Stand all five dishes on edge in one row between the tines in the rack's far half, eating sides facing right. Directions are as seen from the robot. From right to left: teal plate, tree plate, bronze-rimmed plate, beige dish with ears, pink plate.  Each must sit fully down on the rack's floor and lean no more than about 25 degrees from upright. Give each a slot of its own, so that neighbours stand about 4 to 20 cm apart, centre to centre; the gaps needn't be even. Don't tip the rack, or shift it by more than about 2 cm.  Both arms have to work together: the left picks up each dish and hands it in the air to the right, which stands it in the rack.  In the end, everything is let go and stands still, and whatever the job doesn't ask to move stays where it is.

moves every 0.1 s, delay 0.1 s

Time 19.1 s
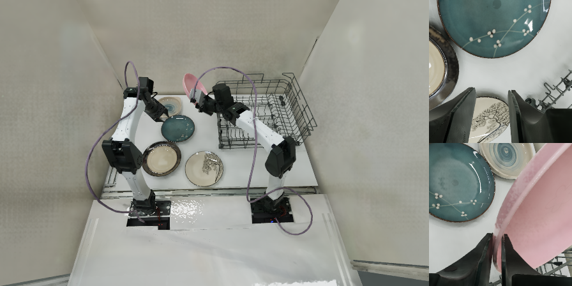C559 R485667405421538547527453584007 L439689402506591540566466568031

R520477504483502512494 L489534536500484493500
R524485506482502511494 L488537535499484493500
R527491507480502511494 L487536536500483492500
R528494507480502510494 L487533535500484492500
R530497508480503510494 L486534535501483492500
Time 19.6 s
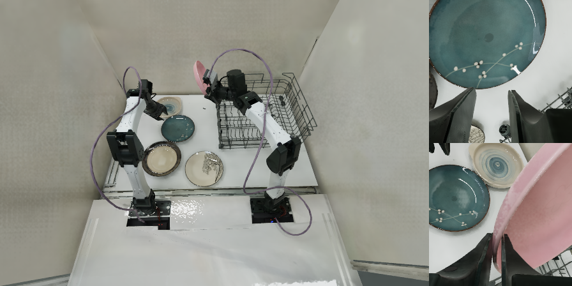C559 R495654411418530548539469587006 L434701414505592539549464580031

R531500508480503511494 L486534536501483493500
R529502506481502511494 L487530536502483493500
R529505507481502511494 L487530537503483493500
R528506508481502511494 L486530537503482493500
R525507507481501511494 L486529535503483493500
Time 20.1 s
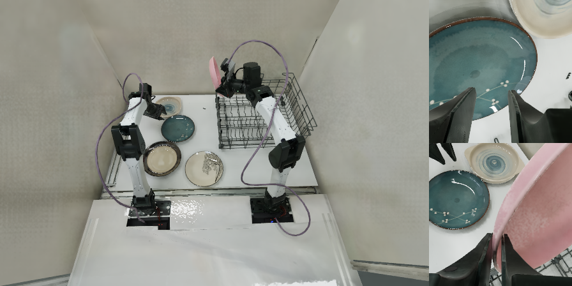C559 R509652418418527550550490586006 L429715425504593538529463588031

R527511510480501512494 L486529534503483493500
R527513511479501513494 L486528531503484493500
R520513508482500511494 L489521524503488494500
R516513507483500511494 L494512517502492496500
R511510505486499511494 L497504511502496498500
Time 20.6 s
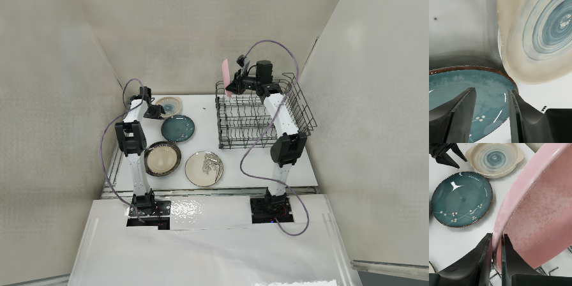C559 R522657426418526551556514582006 L424726434503592538510462592031

R509507504488499511494 L500499508503498498500
R507506503490499509494 L500501504
R505507501491498507494 L501503503
R505509501492498506494 L500504502
R503510501492498505494 L500504500
